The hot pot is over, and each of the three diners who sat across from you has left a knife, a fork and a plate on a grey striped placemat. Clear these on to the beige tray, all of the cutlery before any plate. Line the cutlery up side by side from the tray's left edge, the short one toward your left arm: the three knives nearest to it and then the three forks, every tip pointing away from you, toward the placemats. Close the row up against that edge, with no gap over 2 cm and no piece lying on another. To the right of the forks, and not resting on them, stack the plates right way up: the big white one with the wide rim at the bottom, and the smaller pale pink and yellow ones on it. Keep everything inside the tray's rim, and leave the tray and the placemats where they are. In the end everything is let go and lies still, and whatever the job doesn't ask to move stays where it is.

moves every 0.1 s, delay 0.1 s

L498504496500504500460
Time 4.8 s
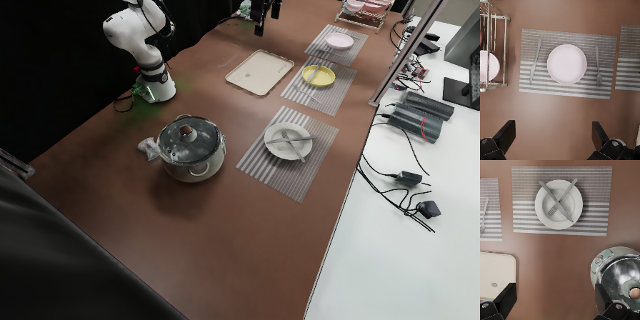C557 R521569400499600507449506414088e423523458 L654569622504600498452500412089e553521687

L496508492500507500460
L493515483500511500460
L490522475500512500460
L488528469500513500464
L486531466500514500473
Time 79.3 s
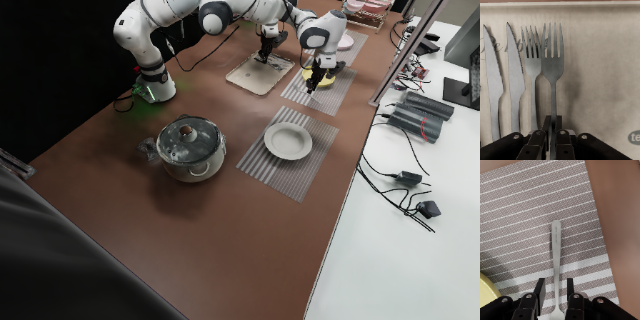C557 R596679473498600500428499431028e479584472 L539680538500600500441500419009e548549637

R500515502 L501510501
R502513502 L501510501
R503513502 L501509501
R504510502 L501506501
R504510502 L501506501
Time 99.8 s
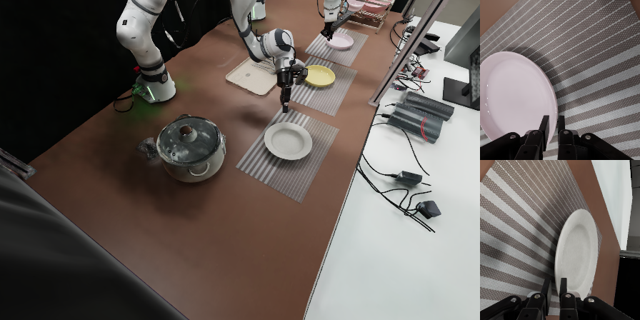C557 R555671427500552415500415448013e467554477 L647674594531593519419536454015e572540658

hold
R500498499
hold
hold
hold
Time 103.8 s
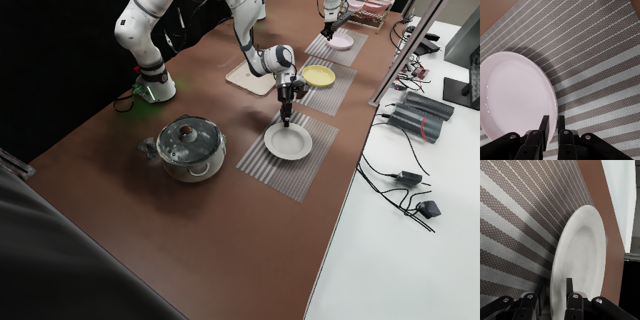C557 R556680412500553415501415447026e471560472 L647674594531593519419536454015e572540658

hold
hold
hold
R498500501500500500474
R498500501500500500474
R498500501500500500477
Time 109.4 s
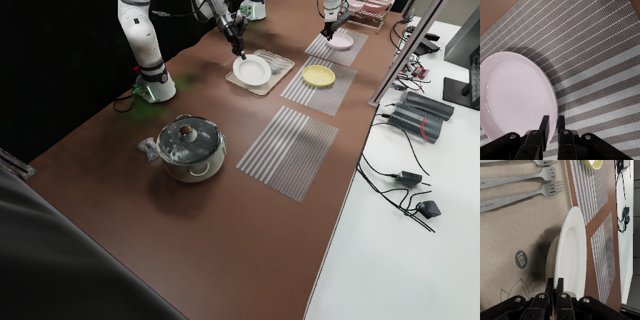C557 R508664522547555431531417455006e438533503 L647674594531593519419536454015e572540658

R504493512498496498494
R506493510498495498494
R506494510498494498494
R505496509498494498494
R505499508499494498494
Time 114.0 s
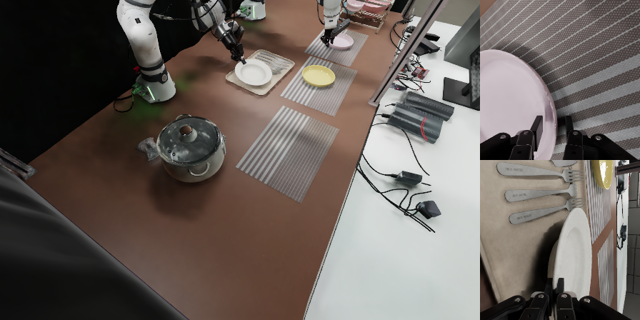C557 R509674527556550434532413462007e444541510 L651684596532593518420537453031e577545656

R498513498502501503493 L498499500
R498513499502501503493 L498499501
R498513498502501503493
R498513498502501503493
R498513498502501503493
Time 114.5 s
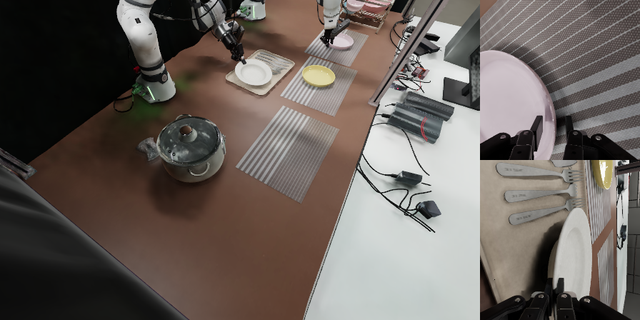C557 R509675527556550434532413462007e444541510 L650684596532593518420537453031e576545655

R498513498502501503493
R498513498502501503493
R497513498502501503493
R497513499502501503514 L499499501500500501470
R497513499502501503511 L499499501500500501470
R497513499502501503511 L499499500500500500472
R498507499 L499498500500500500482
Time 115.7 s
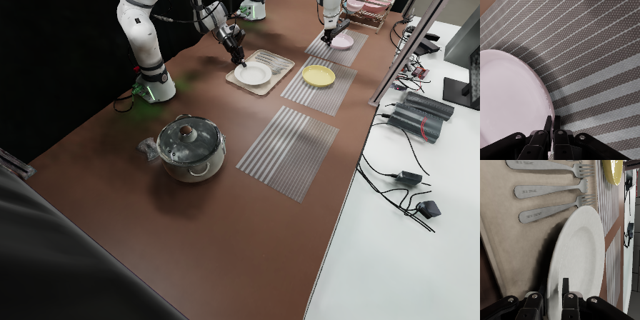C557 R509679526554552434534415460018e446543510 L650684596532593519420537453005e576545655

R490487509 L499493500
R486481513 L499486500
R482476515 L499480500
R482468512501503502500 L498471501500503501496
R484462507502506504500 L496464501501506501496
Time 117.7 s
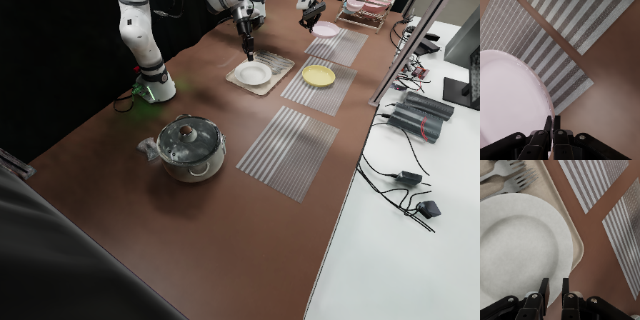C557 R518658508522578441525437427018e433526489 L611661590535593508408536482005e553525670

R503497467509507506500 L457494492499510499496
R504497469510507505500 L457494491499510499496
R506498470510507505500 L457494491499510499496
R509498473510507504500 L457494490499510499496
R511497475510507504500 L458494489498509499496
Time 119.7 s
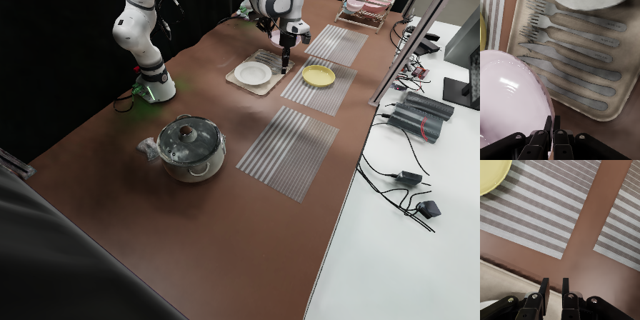C557 R558656481501598480485481403018e452537474 L546659568535593488411536528005e539524667

R533505515511506504500 L468502451501508500496
R533506516511506503500 L468502452501509500496
R533507517511507503500 L467503452501509500496
R533508517512507503500 L467503452502510500496
R533508518512507502500 L468503452502510499496
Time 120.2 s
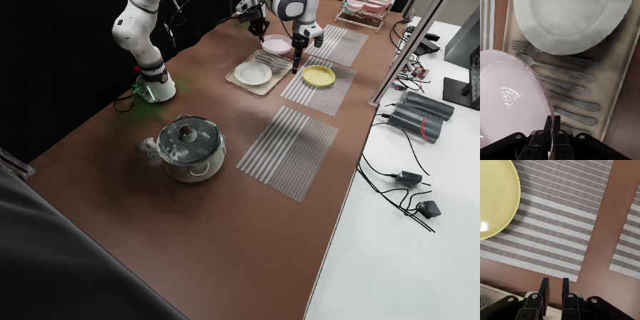C557 R572657483502600491474492404018e460545472 L534659555533593484414537536005e539529659

R533509518512507502500 L468504451502510499496
R533510518512507502500 L468505451502510500496
R532513518512508501500 L468507452502510500496
R532515518512508501500 L469508453502510500496
R529517518512509501500 L472509457502510500496
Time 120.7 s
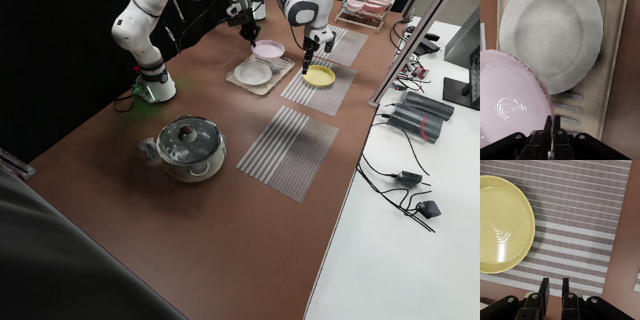C557 R587659485505600504464506407018e468557470 L520659541531593479420537548005e538535649

R527519518512509500500 L475509460502510500496
R521519517512509500500 L481510465502510499496
R517519516512509499500 L485509469502509499496
R513518515512510498500 L488509473502509499496
R509517515511510497500 L490509476502510500496
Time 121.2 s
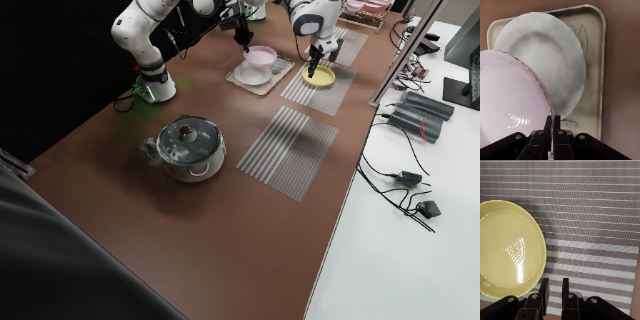C557 R595665487509599513455516412018e473565468 L512661533529593476426537556005e537541643

R504515514511510497500 L492509478502510500496
R500513515511509497500 L494508480501510500496
R495512514511509497500 L494509480501510500496
R493512514511509497500 L493510481500511501496
R491512513511509497500 L494511482500511501496
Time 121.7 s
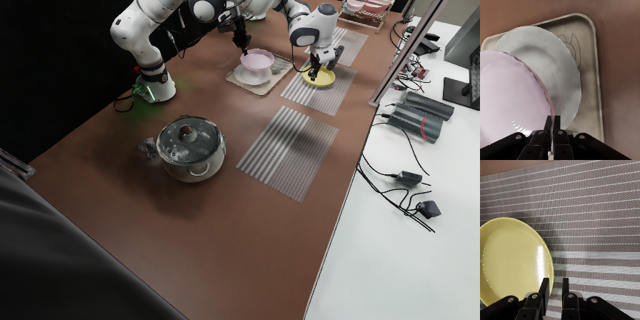C557 R600669487518596522446529421018e474568465 L510663530527593475433537564005e538543640

R489511513510509497500 L495512483500511501496
R487508513508507499500 L497510485501508502496
R486504513505504501500 L499508486500505502496
R486500513503502502500 L501505486500503502496
R487497513503501502500 L502503486
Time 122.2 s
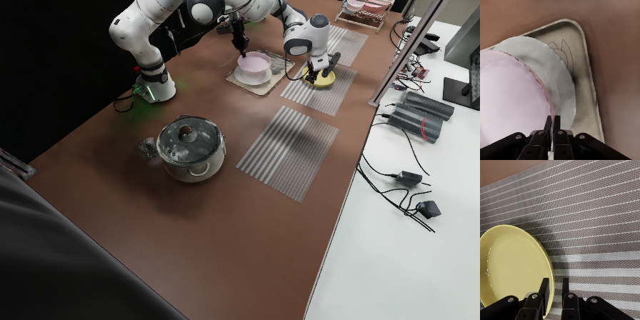C557 R600673487525593528442537428018e473568462 L508666529525593473439537570005e538545639

R488497512503500502500 L502503486
R487497511502500502500 L502503486
R488498509 L502504488
R491499505 L500504492
R495500503 L499503496
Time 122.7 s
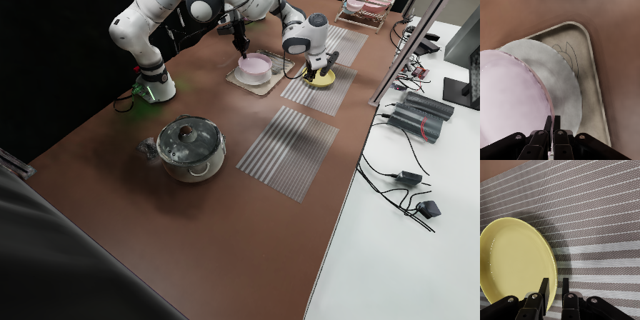C557 R598672490524593529441538429018e473566462 L509666526524593472440537571005e539546638

L497501499
L498499501
R502501499 L499498501
R502501499 L501498502
R502501499 L502498502
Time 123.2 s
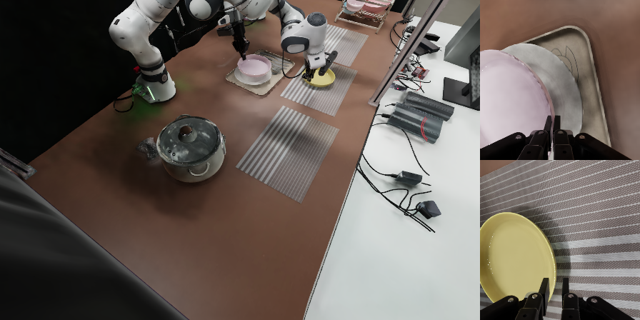C557 R597672491524593529441538429018e472565462 L508667525522593472440536571005e540548637

R502501500 L502498502
R502501500 L502498502
R502501500 L502498502
R502501500 L502498502
R502501500 L502498502
R503505501500500500512 L501501503
R505509503500500500512 L499504503
R506512505500500500510 L498507504
R508515506 L497509505
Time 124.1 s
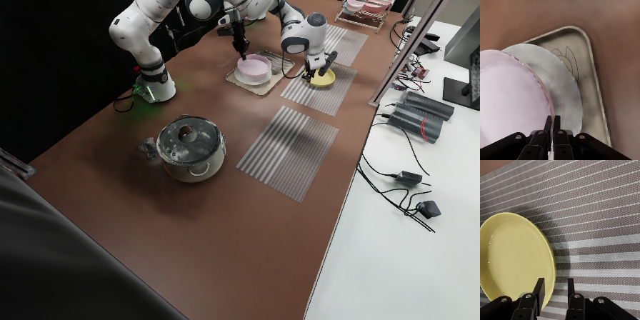C557 R597673491523593529441538429029e472565462 L508667525523593472440536571005e540548636

R510516507 L496512505
R512516507 L495514505
R512515506 L494515503
R512514505 L494516503
R510511502 L494513502
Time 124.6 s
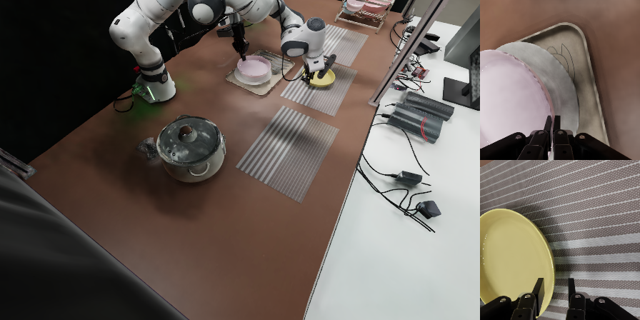C557 R597677493523592530441538429030e474568463 L508669526523593472441536572005e540548636

R510510502 L495514501
R510510502 L496514500
R509509501 L496512499
R509510501 L496513499
R509511502 L496514498
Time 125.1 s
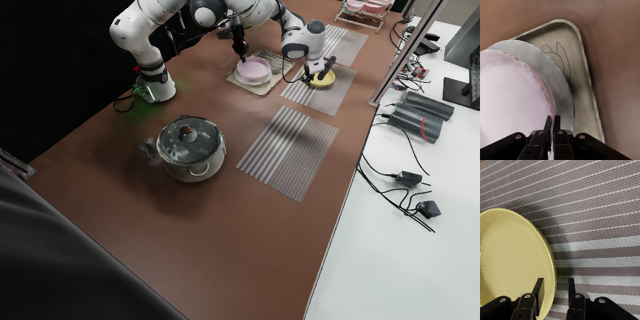C557 R598680494523592531441538429030e475571464 L508672527524593473441536573005e539549635

R508509501 L495512498
R508508501 L495510498
R507506500 L495508497
R507504499 L495507497
R506504499 L496506497
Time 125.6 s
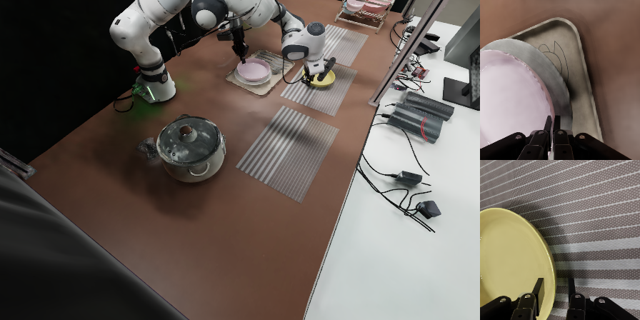C557 R599681494523592531441539429030e476573464 L507674527523593473441536572005e539550635

R506504499 L497504498
R505504500 L499502497
R503504500 L500500497
R502502499 L501499498
R501501498
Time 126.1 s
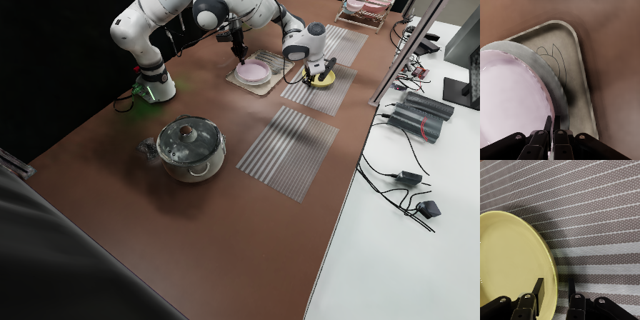C557 R600682495524592530441538429030e476574465 L506675527523593472440536571005e538551634

R500500498
R499499499
R498499500
R498499500
R497499500
R498499500
R498499500
R497499500
R497499500501500501470 L500500500500500500514
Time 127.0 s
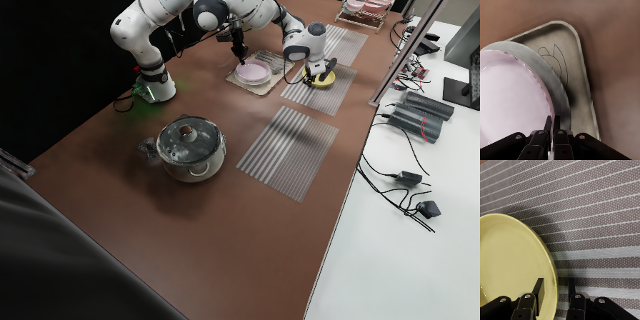C557 R601683494524593529441538429030e476575465 L507675527523593472440536571005e538551634

R497499500501500501470 L500500500500500500507
R497499500500500501473 L500500501500500500506
R498499500500500501482 L500500501
R498499500500500500491 L499498501
R499499500 L499497502
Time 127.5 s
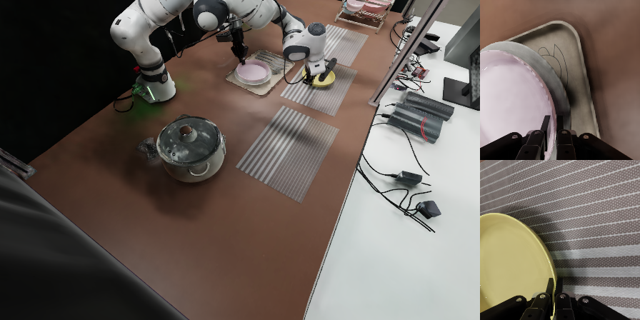C557 R601683494524593529440538429004e476575465 L507675527523593472440537571011e538551634

R499498500 L498492503
R499498500 L497488504
R499496500 L496478506501499500500
R499493500 L496469507501498500500
R498486500 L500459510502496501500
R498479500 L503452513504495501500
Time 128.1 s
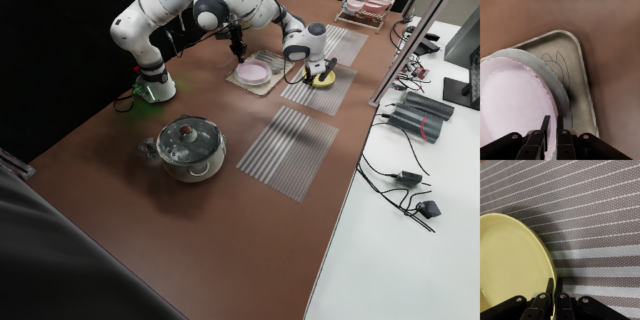C557 R601682494524593529441538429004e476574465 L504669525523593470439537570011e538548636

R497474500500496500496 L514455523505495501500
R496471500501493501496 L523461532505496500500
R493469501501489500496 L531472543506496500500
R492468500501486499496 L535480551506497500500
R487470500500484499496 L536485555506497501500
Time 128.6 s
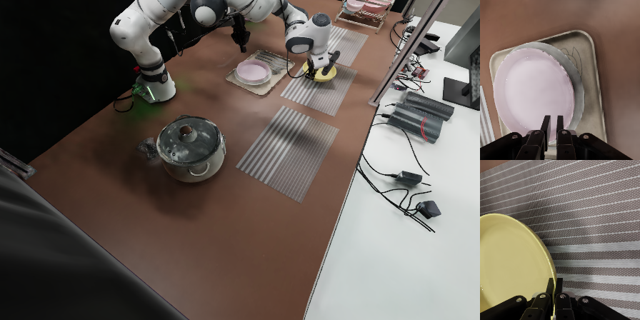C557 R600673494521593531444537426004e475570464 L509657529523593472435536566011e540541643

R482473501500483499496 L535487555505497501500
R476477502500483499496 L534488554504497502500
R472480502500483499496 L533489554504497502500
R468483502500483498496 L533489554503498502500
R466485501500483498496 L533490553503498501500
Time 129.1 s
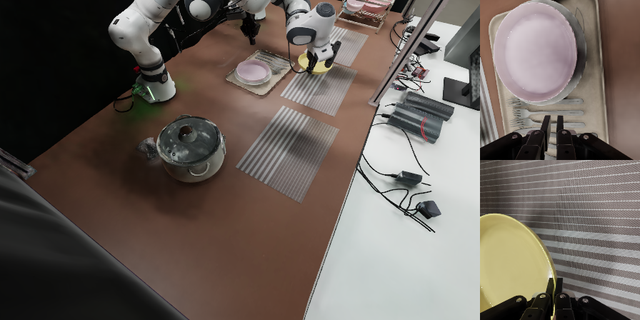C557 R594664494515593534457537418004e471563461 L522654542523595477431533564011e542532654

R464487501500483498496 L533490553503497501500
R463489501500483499496 L533490553503497501500
R463490501501483499496 L532490552502497501500
R463491501501483498496 L533490551502497501500
R464492502501483498496 L533490551502497501500
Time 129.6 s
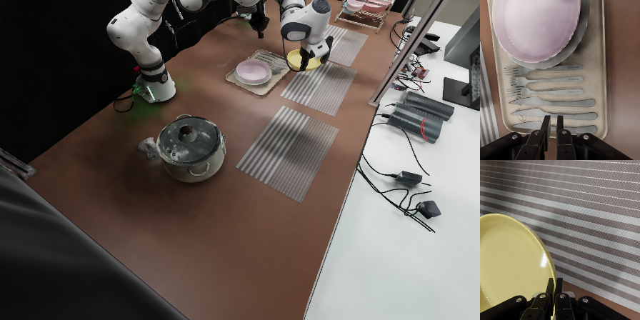C557 R582661494508593536473537411004e466555457 L534652556522595480427530562011e541525666

R464492502501483498496 L533490551502497501500
R464492502501483498496 L534490550501497500500
R465492502502484498496 L534490549501497500500
R465493502502484497496 L534491549501497500500
R466493502502484497496 L535491548501497500500
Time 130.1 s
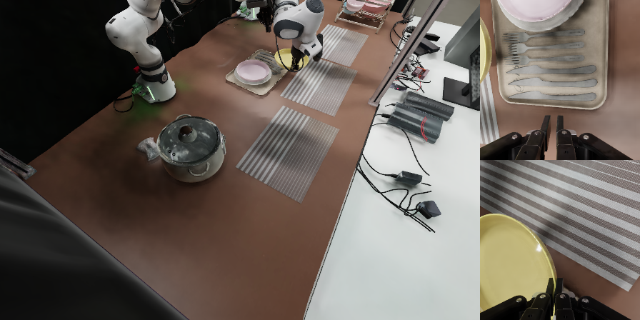C557 R569660494500593537491536407004e460549455 L545650570521596483424527559011e535520678

R466494503502484497496 L535491547501497500500
R467493503502484497496 L535491547500497500500
R468493504502484497496 L535491546500497501500
R468493503503484497496 L534492546500497501500
R468493503503484497496 L532492546500497501500
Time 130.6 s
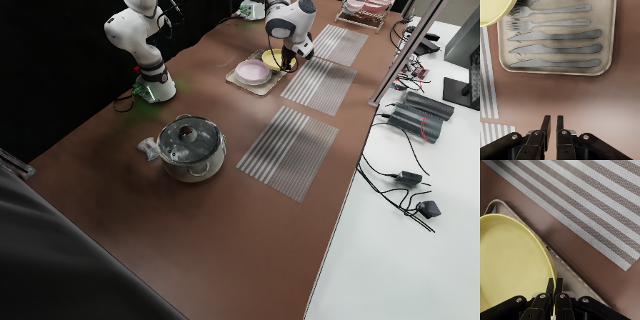C557 R555661495492593536510536407004e455543453 L559649585520597486420524555011e529518689

R469493503503484497496 L530493544500497501500
R470494503503485497496 L525493540500497501500
R471494504503485497496 L521494536500497501500
R475494504503485497496 L516495531500497501500
R479494504503484497496 L512496528500497501500
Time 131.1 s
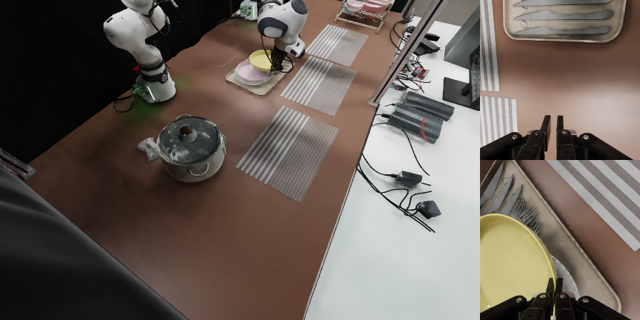C557 R543662494486593534525537410004e451539453 L569648596520597488418523552011e526518696

R485494504503484497496 L509497525500497502500
R489494503503484496496 L508497523501497502500
R493495502503484496496 L507497520501497502500
R495496501502484496496 L506497519501497502500
R497497501502483496496 L505497518502497503500
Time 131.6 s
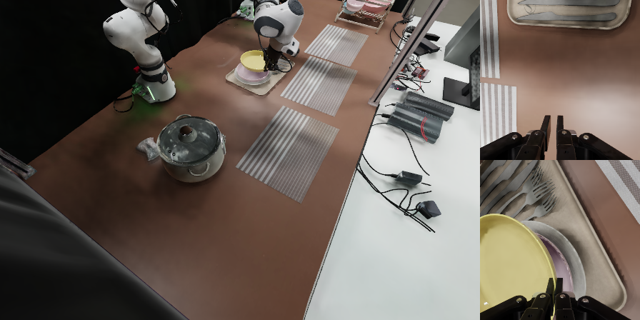C557 R535663495479592532541538417004e449538453 L574647601519597489415522548011e524518699

R498498501502483496496 L505498519502496503500
R500499502502483496496 L505498519502496503500
R502501502502483497496 L505498519502496503500
R505501503503488497496 L503497517502498502500
R509500505503492497496 L501497515502499502500
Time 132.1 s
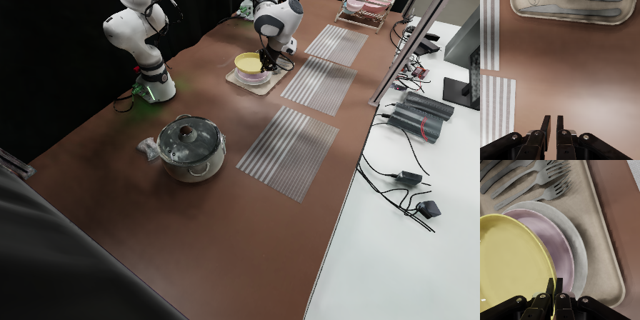C557 R531664494474593527555538425004e449538453 L576647603518598490412521544011e524518700

R512499506504495497496 L500497514
R512498506503496497496 L499497513
R513498506503496497496 L499497513
R513498506503496497496 L499497512
R512498505503497497496 L499497511
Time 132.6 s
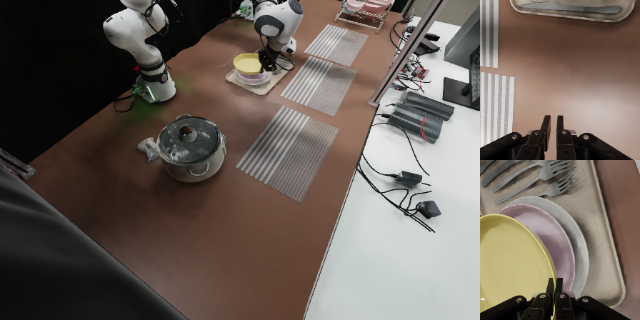C557 R531664494473592527557538427004e449538453 L576647605517598491412519544011e524518701

R510499504502499498496 L500498507
R507500503 L499499504
R504501502
R502501501
L499501498
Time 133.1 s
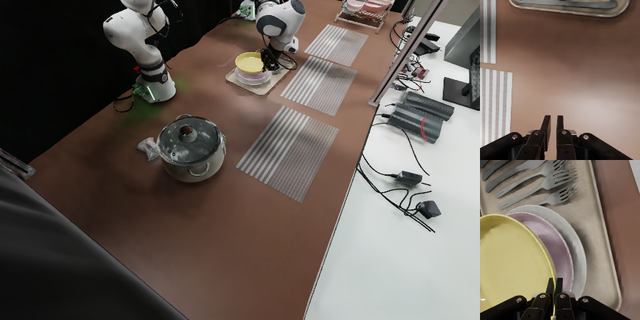C557 R534663495475592529559538429004e450539453 L576646607517598491412519544011e522518703

L499501498
L500501498
hold
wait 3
L500501498
R501503500 L500501498500500500540
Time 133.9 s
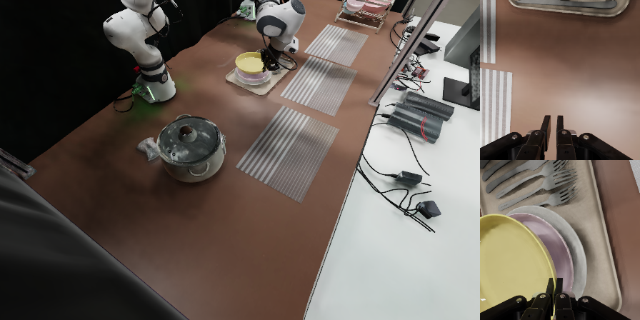C557 R534663495475592529559539429004e450539453 L576647607517598491412519544011e522518703

R502506500 L500501498500500500540
R502509500 L500501498500500500540
R503511501 L500500498500500500540
R503513501 L500500498500499500540
R503513501 L500500498500499500540
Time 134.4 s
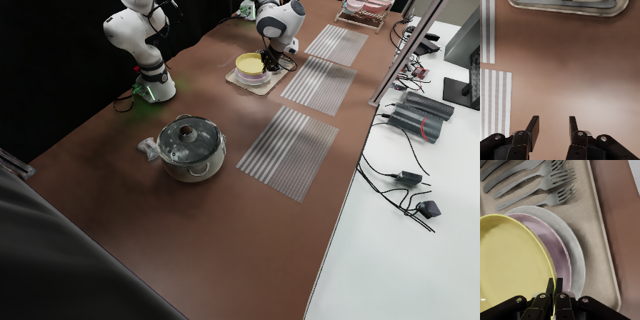C557 R534665495475592529559538429004e451540453 L576647607517598492412519544044e522518703

R503513500 L500500498500499500540
R503513500 L500500499500499500532
R503513500 L500500499500499500524
R503513500 L500500500500499500515
R503510500 L500500500500500500506
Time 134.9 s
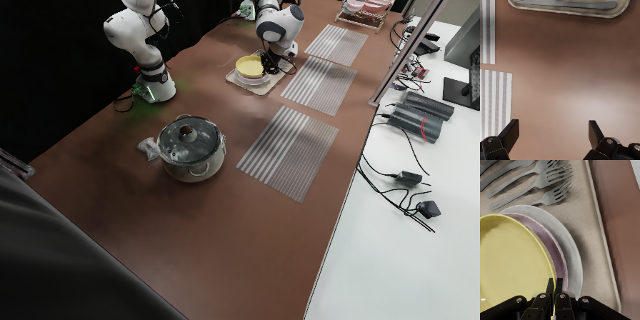C557 R534669495475592529559538429004e453542452 L576647607516598492412518544086e522518702

R503507500
R503504500
R503503500
R502502501
R502502501
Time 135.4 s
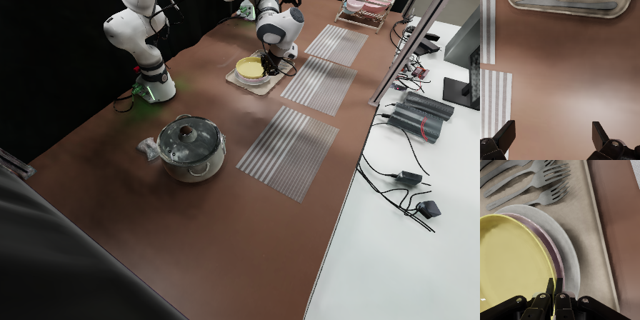C557 R535670495475592529560538429004e454543452 L576647607516598492412518544089e522518702

hold
hold
hold
hold
hold
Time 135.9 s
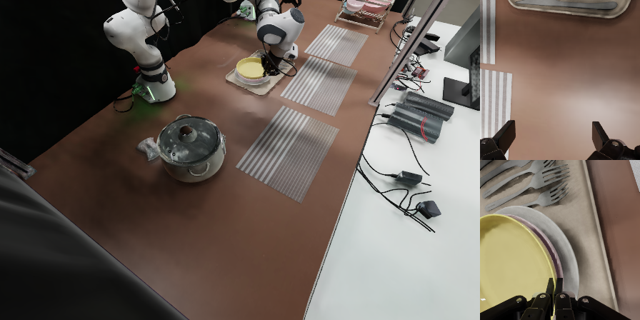C557 R535671495475592529560538429004e454543452 L576647607516598492412518544089e522518702

R499500500500500500540
R499499500500500500540
R499499500500500500540
R499499500500500500540
R499498499500500500540
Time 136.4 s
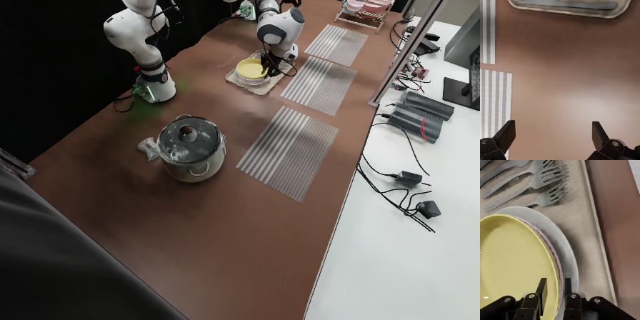C557 R535671495475592529559538429027e454543452 L576647607516598492412518544089e522518702

R500496499500500500540
R501492498500500500540
R502487496500500500539
R502479494500500500531
R502472492500499501522
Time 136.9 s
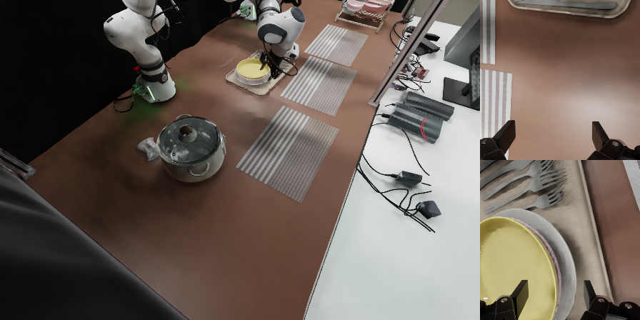C557 R537670495476593529559537429070e454543452 L576647607516598492412518544089e522518702

R500465492501499502514
R499462492501499502505
R497460493
R496460494502500502500
R495461495503499502500
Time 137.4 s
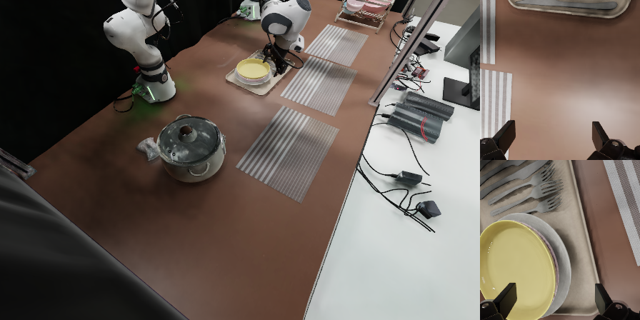C557 R540660492477594527560535428088e451540453 L576647607516598492412518544089e522518702

R494461496503499503500
R494462497503499503500
R494462497503499502500
R494465498503499502500
R493468499504498502500
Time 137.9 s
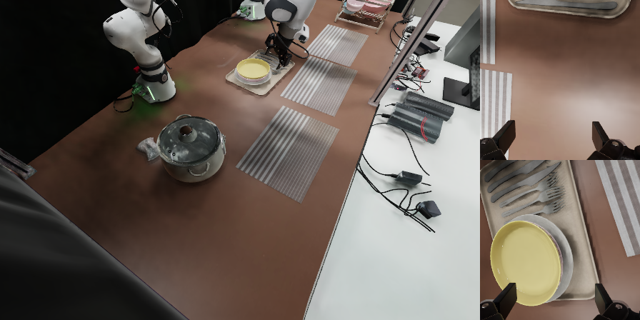C557 R542648490477594526559535427088e448537454 L576647607516598492412518544089e522518702

R492473499504498502500
R492476500504498502500
R492480500504498502500
R492481500504498502500
R492482500504498502500
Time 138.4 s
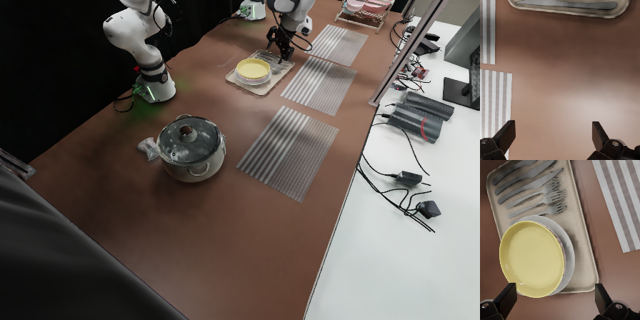C557 R542641489477594526559535427088e446535455 L576647607516598492412518544089e522518702

R491482500504498502500
R491482501504498502500
R491482501504498502500
R491485501504498502500
R491488501504498501500
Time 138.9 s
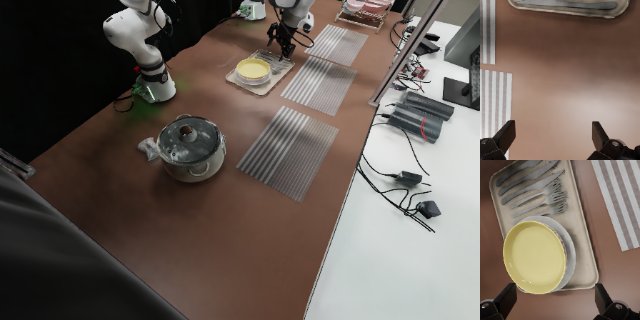C557 R543638488477594526559535427088e446535456 L576647607516598492412518544089e522518702

R491490501504498501500
R490492502504498502500
R490492502504498502500
R490492502504498502500
R492493501503498501500
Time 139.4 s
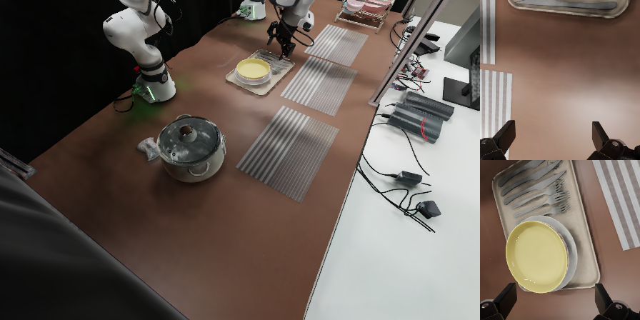C557 R542636489476593527558536427088e445534456 L576647607516598492412518544089e522518702

R495495499
R496498500
R497501500
R498502501
R499502500
